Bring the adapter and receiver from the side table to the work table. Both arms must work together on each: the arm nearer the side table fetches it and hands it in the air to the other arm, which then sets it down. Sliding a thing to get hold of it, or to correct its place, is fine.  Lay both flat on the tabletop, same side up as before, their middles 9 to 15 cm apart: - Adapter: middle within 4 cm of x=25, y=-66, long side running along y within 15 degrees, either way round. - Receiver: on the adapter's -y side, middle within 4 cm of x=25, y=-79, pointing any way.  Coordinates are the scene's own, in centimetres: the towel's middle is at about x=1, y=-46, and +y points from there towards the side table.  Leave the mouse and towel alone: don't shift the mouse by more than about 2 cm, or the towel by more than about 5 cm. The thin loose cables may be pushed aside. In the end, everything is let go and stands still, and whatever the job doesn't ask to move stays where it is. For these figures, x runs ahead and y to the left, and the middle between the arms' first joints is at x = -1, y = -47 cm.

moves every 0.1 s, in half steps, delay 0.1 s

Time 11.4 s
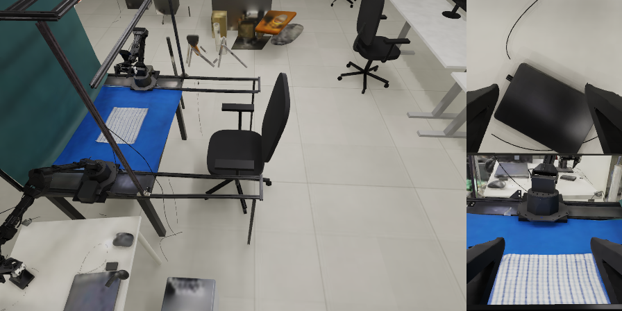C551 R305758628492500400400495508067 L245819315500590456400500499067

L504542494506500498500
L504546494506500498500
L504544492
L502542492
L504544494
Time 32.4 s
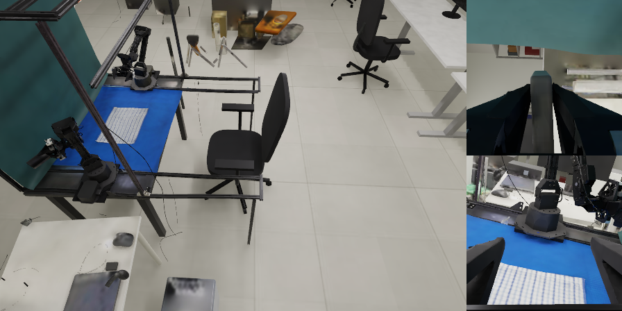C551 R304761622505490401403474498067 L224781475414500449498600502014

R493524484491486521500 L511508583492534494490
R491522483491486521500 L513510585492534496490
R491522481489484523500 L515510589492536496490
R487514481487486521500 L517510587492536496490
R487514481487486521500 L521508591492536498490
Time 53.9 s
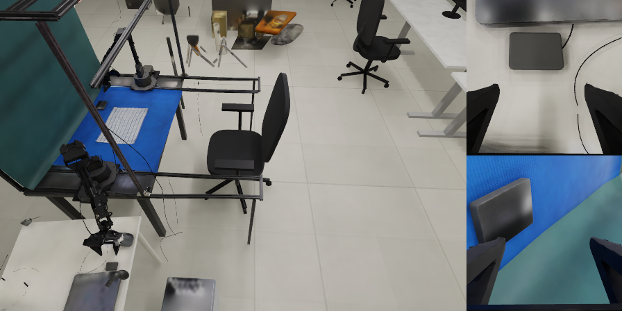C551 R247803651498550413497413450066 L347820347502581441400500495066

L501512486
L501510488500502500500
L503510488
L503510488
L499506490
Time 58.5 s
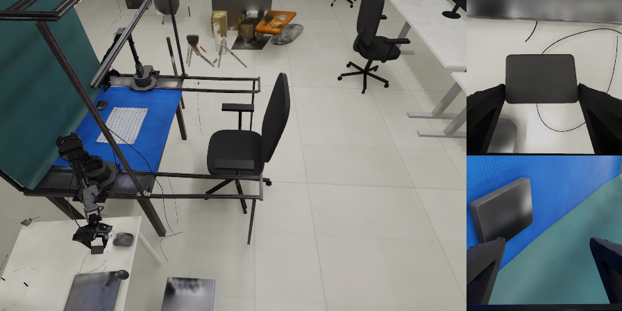C551 R247803651498550413497413450066 L338803352496585448401489489055

L460460567513490509500
L467470550510492507500
L469476554510492507500
L466478562512490507500
L462474572514488507500
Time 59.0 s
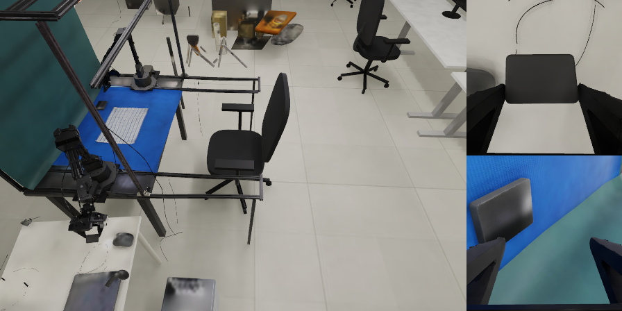C551 R247803651498550413497413450066 L331795364494589455403483480055

L471480556510490505500
L474486560512490505500
L470488568514488505500
L467484578516486505500
L476492560514488505500
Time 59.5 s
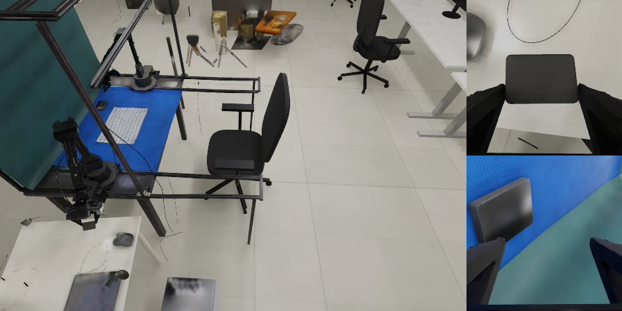C551 R247803651498550413497413450066 L324788378495592462407482469055

L476496562514488503500
L478498571516484503500
L475494582516482503500
L482500563514486503500
L482504565514486501500
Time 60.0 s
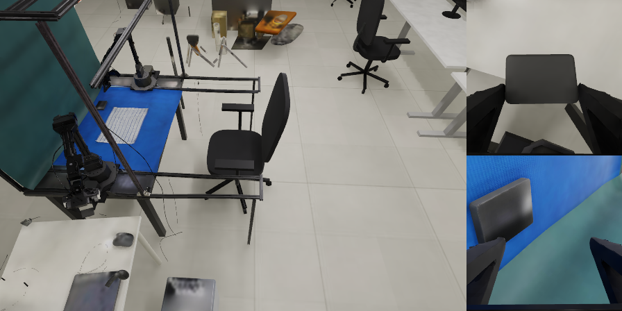C551 R247803651498550413497413450066 L320784392497595469411484457055

L482506573516482501500
L479504583518478501500
L486506563514484501500
L488512565516482501500
L490514575518478499500
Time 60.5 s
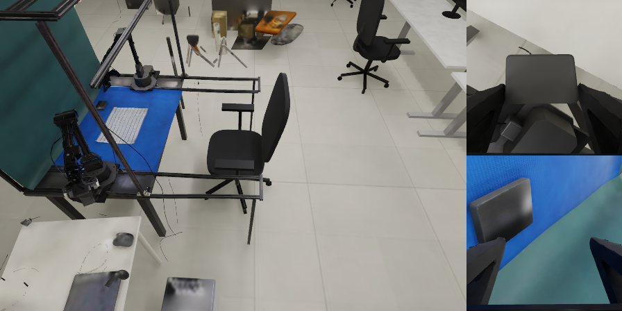C551 R247803651498550413497413450066 L317782406501597477418488444055

L491512585518474499500
L497514588518470499500
L507516588518466499500
L510518574516470499500
L520520573514466499500
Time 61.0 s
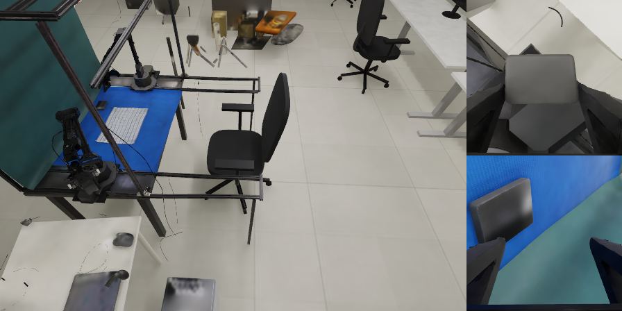C551 R247803651498550413497413450066 L316781423508599485432494427055

L525520579516460499500
L524518561514468499500
L526520561512466501500
L530518566512460503500
L541518576510452505500
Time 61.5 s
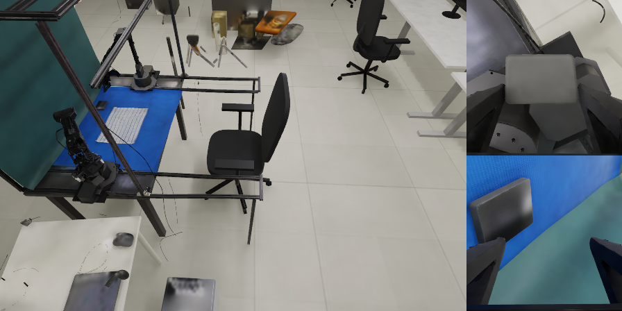C551 R247803651498550413497413450066 L320782436513599491452498412055

L543516576510450505500
L537516574508450508500
L531516574506452508500
L523516577507452510500
L519516577505450510500
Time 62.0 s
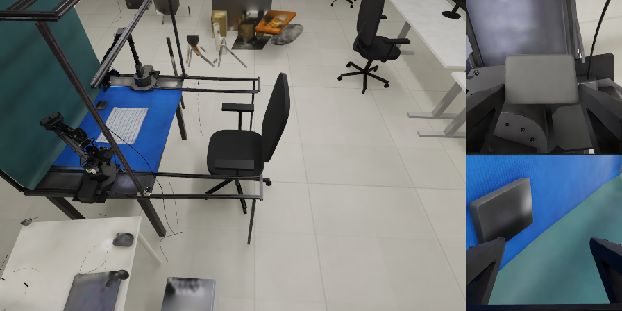C551 R247803651498550413497413450066 L328782452514599497487499401055

L509516576505450510500
L503516576503452510500
R509498485502502492500 L496516574503452510500
R518498471501506486500 L492516575503450510500
R535494450505510476500 L494516570502452508500
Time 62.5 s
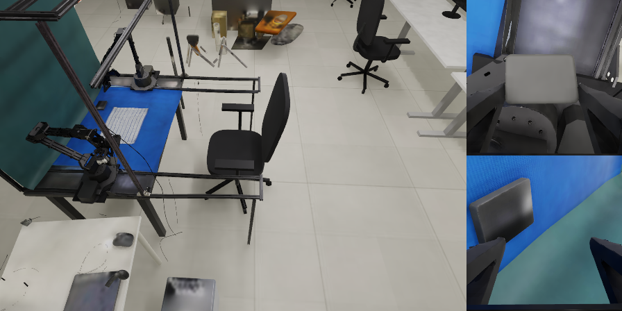C551 R247802649498550414492414450066 L329782467513599503524500403055

R544494435506512468500 L494518568502454508500
R535496452505506478500 L497516546502468508500
R535496452503508476500 L501516548502470508500
R537496448504512470500 L505518554504466506500
R535496454505508476500 L505518548502468506500
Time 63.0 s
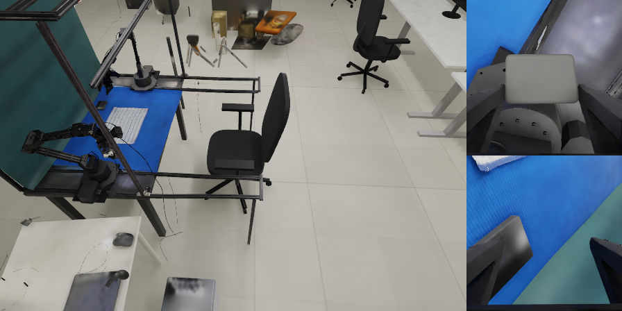C551 R255801638501554416468420449066 L329782478513599508549501413055

R539496448505506476500 L505518554504468506500
R539494444504512470500 L510518566506464506500
R533496454503508478500 L507518556504468506500
R535492448503508478500 L510516564506468504500
R533490442504512472500 L514514573508464502500
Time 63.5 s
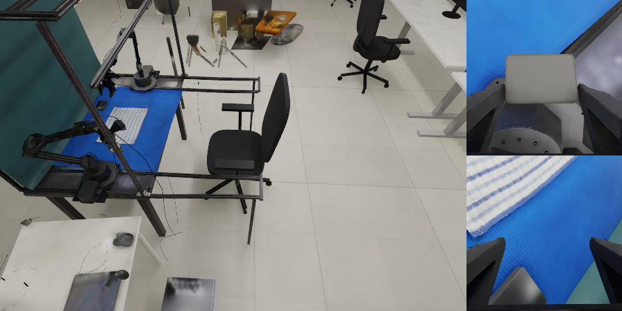C551 R263801629507556417451430449066 L330784488512598515565503424055

R527490450503508480500 L512514563506468502500
R529488448503506480500 L508512568508470502500
R527488444503512476500 L511514577510468501500
R525488446503508478500 L506512574508470502500
R529490444503508478500 L503514578508470502500
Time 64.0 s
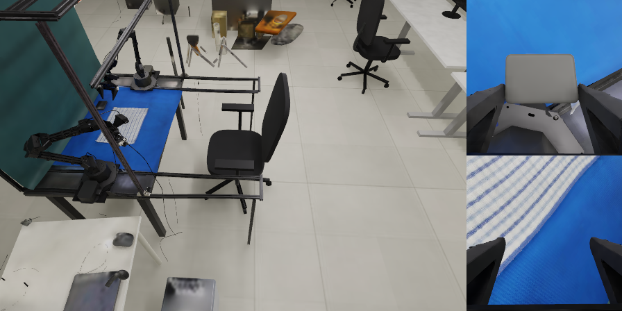C551 R271800617512557419432445451066 L333785503510596525582506443055

R529492444503510476500 L499516584510468501500
R529494446503510476500 L497516580510468501500
R531492444503508478500 L491516583510470501500
R527492442505510476500 L483516585510470501500
R527492442503510476500 L481516585510470499500
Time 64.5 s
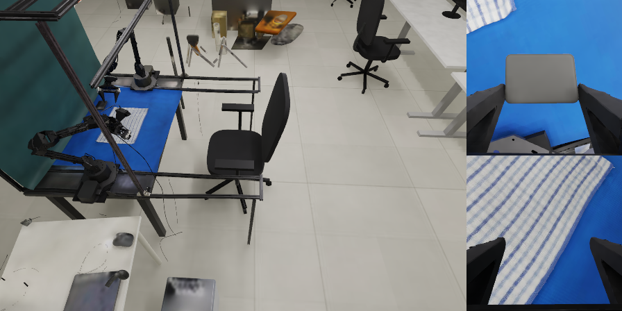C551 R277799609516557419420460456066 L332787517506594534592508461055

R529492444503508476500 L475518586510470499500
R531492444503508476500 L473518586510470499500
R531492442503508476500 L467520590512468499500
R522492459501504486500 L476516562506480502500
R520492461501506486500 L472518560506480502500
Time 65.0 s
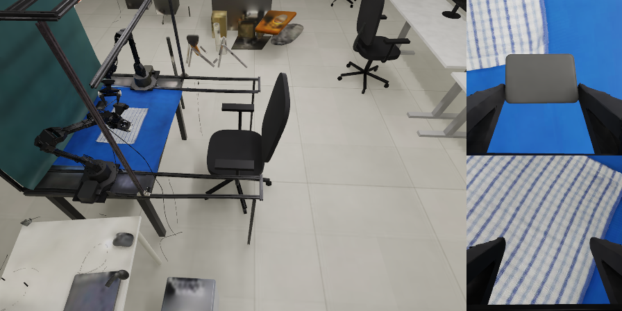C551 R284798599521556420410478461066 L328789533500591542598508482055

R519492455501508484500 L464520566508478502500
R527490446501508480500 L453522579510472499500
R521492457501504484500 L462518562506478500500
R518492463501504488500 L457520559506480500500
R516492463499506488500 L452522563508480502500
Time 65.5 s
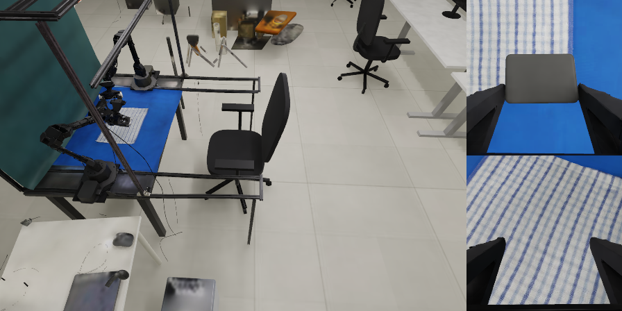C551 R289797591524555420406492467066 L321791546495588548600507497055

R520490461499506488500 L442526572508476500500
R516492469499504490500 L453522555506480500500
R507494480 L451522551506482500500
R499494486 L445524555506482500500
R497492488 L433526558506478500500
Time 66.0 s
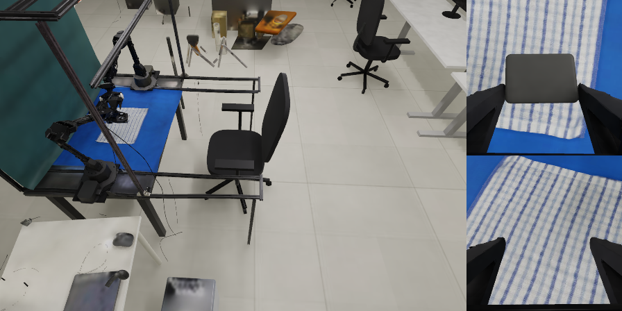C551 R292797587526554420405501470066 L312794557490585552599505511055

R497494490 L445522547506480500500
R497492490 L452522537504484500500
R500496494 L458522533504488500500
R502496496 L456520531502490500500
L462518526502490500500
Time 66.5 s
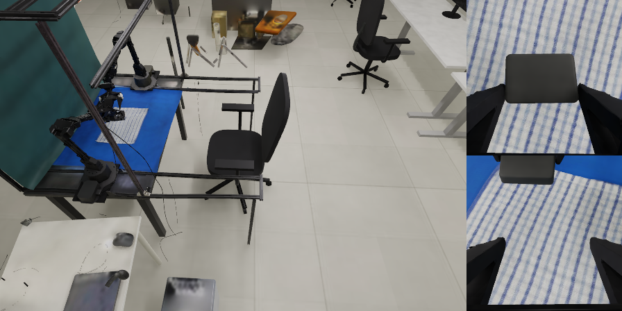C551 R291796586525554419405500470066 L303798565485582555597502523055

L469516522502492500500
L473516518500494500500
L475514516500494500500
L475514514500492500500
L477514513500494500500
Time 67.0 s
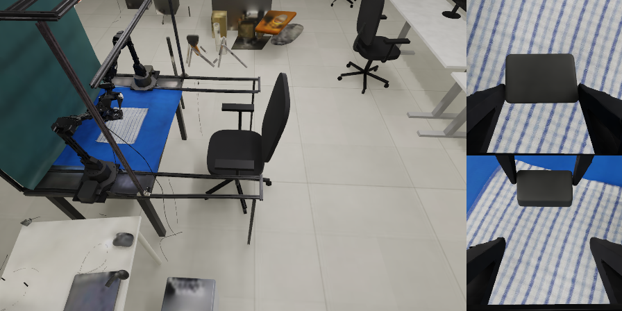C551 R292796586525554419405500470066 L298799569483581556596501527055

L477514513500494500500
L481512511
L484512507
L490510505
L490508505
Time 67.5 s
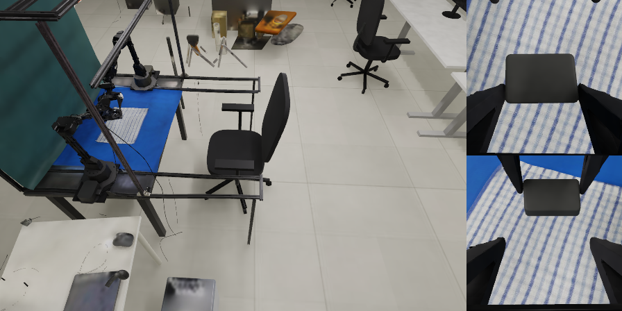C551 R292796586525554419405500470066 L296800570482581556596500529055

L490510505
L490510503
L492506502
L496504500
L498502502
hold
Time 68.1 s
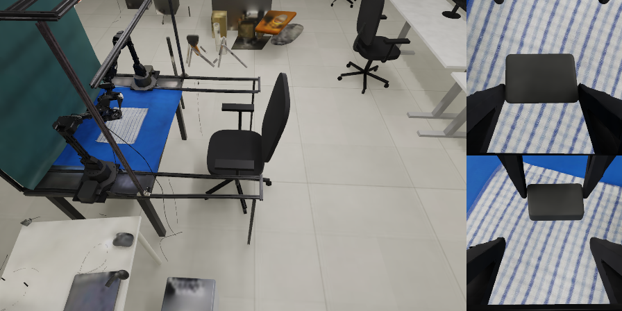C551 R292796586525554419405500470066 L295801570482581555595501530055

hold
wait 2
R501506486
R504514472
R506516462500498500500
R508516463
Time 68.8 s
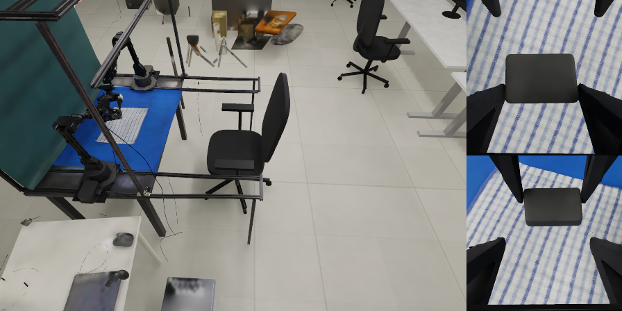C551 R292798582526554420405500470066 L295801571482581555595501530055

R506514468
R503508480
R503506484
R503506484
R503508482
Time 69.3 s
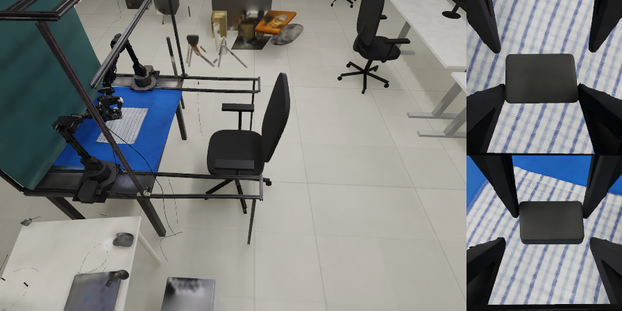C551 R293800578526554420405500469066 L295801571481581555595501530055

R503508482
R505506484
R503506486500498500500
R503502490
R502502496
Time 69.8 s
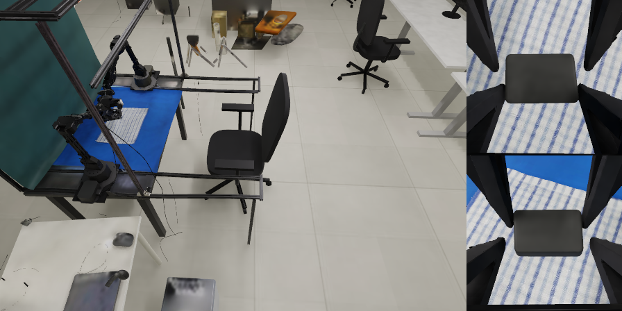C551 R293802574526554420405500469066 L295801571481581555595501530055

hold
hold
R502498500500500498494
R502496498498500500494
R502498498500500500488
R500500500500500498488
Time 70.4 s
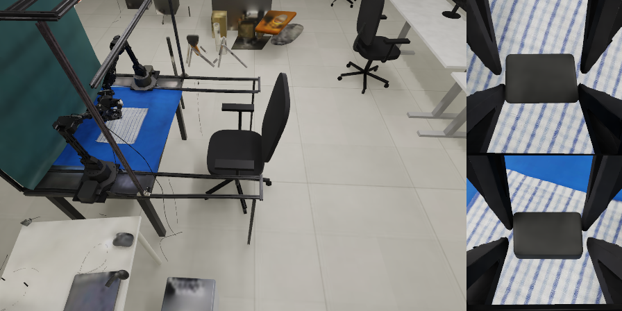C551 R293802574527554420405500468057 L295801571481581555595501530055

R500502500500500500488
R500500500500500500488
R502500500500500500494
R500502502500500500494
R500500500500500500494
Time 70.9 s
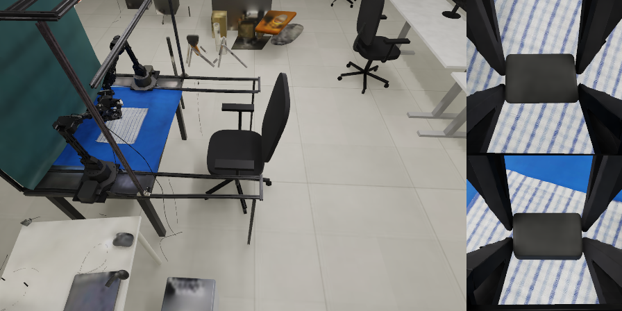C551 R293801574527554420405500468053 L295801571482581555595501531055

R500500500500500500504
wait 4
L500502500500500500514
L500500500500500500512
L500500500500500500508
hold
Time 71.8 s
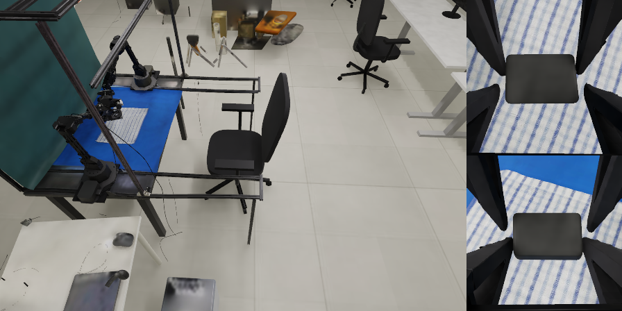C551 R293802574527554420405500468053 L295801571482581555595501530065

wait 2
R491490521 L503486490
R484482541500502500500 L507474482
R472486564500506500500 L508458471
R459486577498512500500 L514448465
R453494583498514502500 L518446461
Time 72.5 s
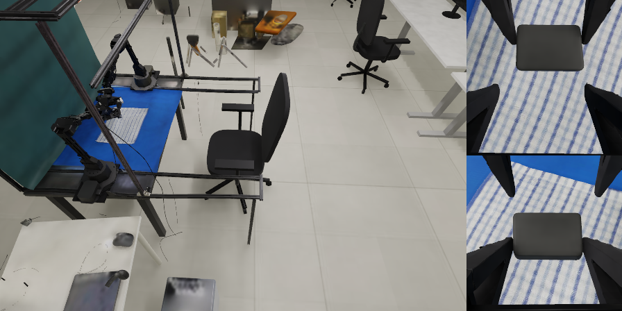C551 R291801582526554420405501470053 L295795567481581555595501532066

R455498581498516500500 L518456463
R457504581500516500500 L516462467
R457508583500516500500 L514468471
R471506558500510500500 L511480479
R471506558500510500500 L509490489
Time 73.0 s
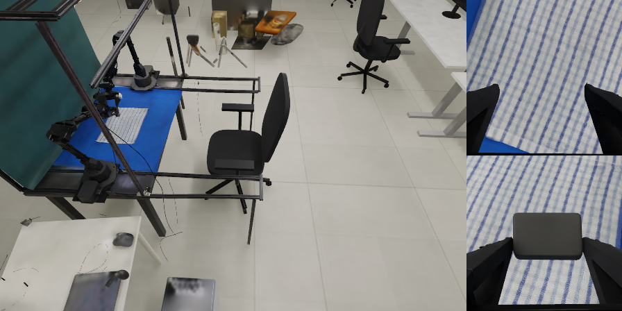C551 R282802596518554418402500478053 L297788562481581555595501532066

R470508564500512500500 L506498494
R463510578500514498500 L506498498
R469508558500512498500 L506498498
R469508558498512498500 L508498498
R472510566500510500500 L506500498
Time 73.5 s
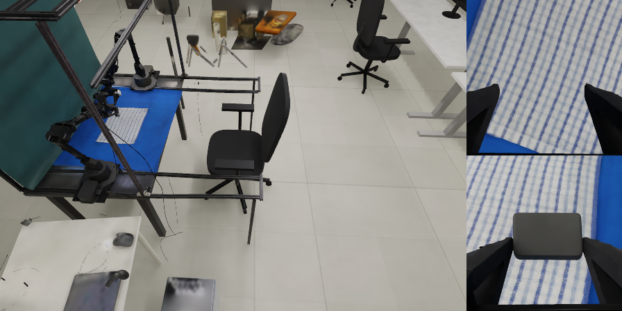C551 R276804608512554416401500486053 L297787561481581555595501532066

R463514578500514500500 L504498498
R471512558500512500500
R475512558500510500500
R478514565502510498500
R467516580502514498500
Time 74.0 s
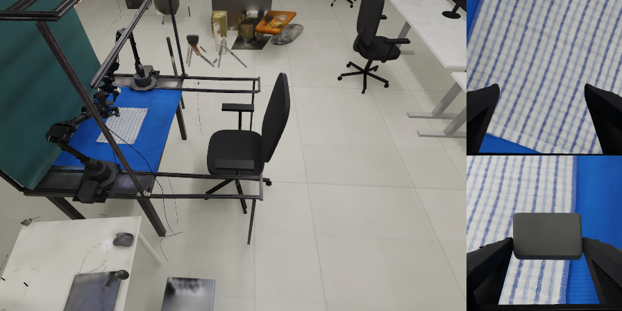C551 R269806620506553415400500493053 L298787561481581555595501531066

R475512558500510498500
R479514557500510498500
R480518563502510498500
R469520580502512498500
R479516557502510498500
